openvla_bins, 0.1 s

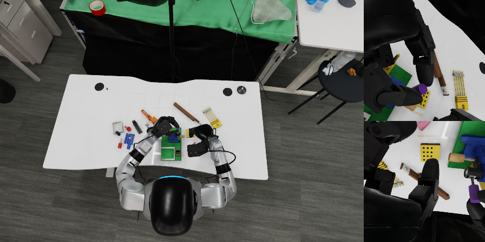R 64 98 1021, -25 43 87, -59 -78 22, 41, tips 3 60 135, 0 110 130, -42 45 65. L -26 41 1008, 81 34 47, -14 90 -41, 13, tips 16 -75 124, 14 -93 129, -36 -43 61. Camera 1091, 0 -36 -93

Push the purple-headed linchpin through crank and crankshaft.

128 128 128 128 128 128 121 128 128 128 128 128 128 128 128 128 128 129 129 128 128 128 0 128 128 128 128 128 128 128 128 128
